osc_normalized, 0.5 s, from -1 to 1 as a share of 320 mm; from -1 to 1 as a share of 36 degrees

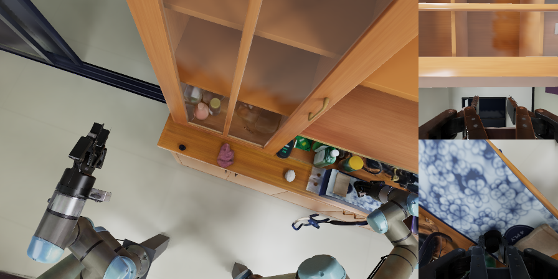R 671 -568 88, 26 22 -94, -64 77 0, 26. L 434 379 682, 100 0 0, 0 0 -100, 45. Camera 338 52 1363, 24 8 -97, 33 -94 0

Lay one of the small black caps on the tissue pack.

[0.001, 0.000, -0.003, 0.000, 0.000, 0.000, 0.04, 0.000, 0.000, 0.000, 0.000, 0.000, 0.000, -0.03]
